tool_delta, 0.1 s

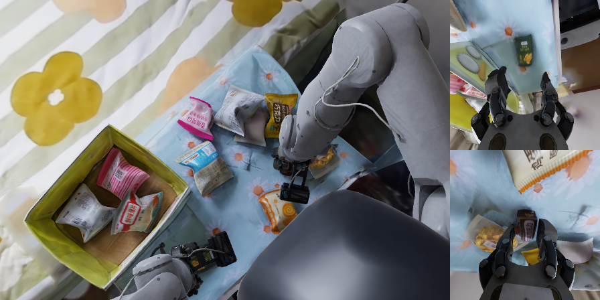R 168 1165 182, -1 100 -9, -99 0 16, 45. L -75 1052 -78, 16 98 8, 38 2 -93, 66. Camera 1179, 0 98 18, 100 0 0

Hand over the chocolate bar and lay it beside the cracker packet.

R499500500500500500493 L500500500500500500501
